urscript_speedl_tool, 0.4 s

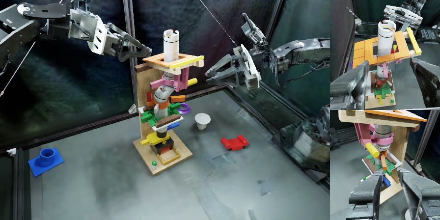R 125 345 512, -95 31 -1, -1 0 100, 22. L -53 238 471, 85 37 36, 44 -15 -88, 68. Camera 633, 1 67 74, 100 -1 0

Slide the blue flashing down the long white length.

speedl(in_tool([0.000, 0.000, 0.000, 0.00, 0.00, 0.00]), a=5) # right
rq_move(171) # right
speedl(in_tool([-0.148, -0.070, -0.028, 0.53, 0.16, -0.46]), a=5) # left
rq_move(2) # left
